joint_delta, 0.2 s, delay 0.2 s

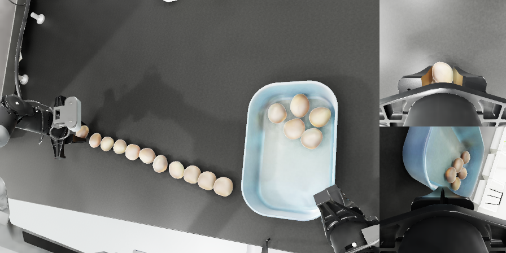R joints 64 79 -10 50 -35 66, 206 -106 70, 71 41 -57, 48 31 82, 0. L joints 38 118 -83 4 58 112, 310 553 28, 0 5 -100, 97 24 2, 36. Camera 172 -218 693, 19 53 -83, 12 -85 -52

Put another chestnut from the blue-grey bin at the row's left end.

R498501501504512497500 L501513488496507498481
